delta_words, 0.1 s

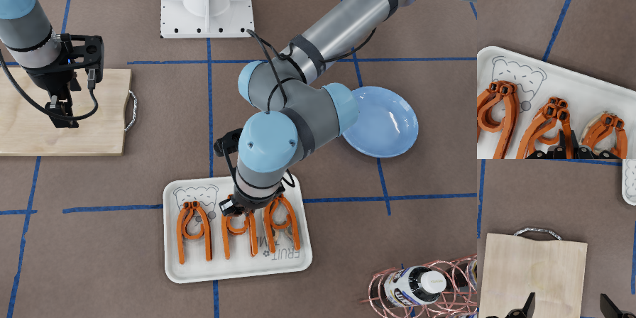R -300 686 423, 0 100 0, 11 0 -99, 87. L 64 755 234, 0 100 0, 91 0 41, 11. Camera 814, 5 91 42, 100 -6 0

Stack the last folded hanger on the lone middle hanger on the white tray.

R right 0 open 1 L left 1 down 22 away 2 tipaway 0 close 11
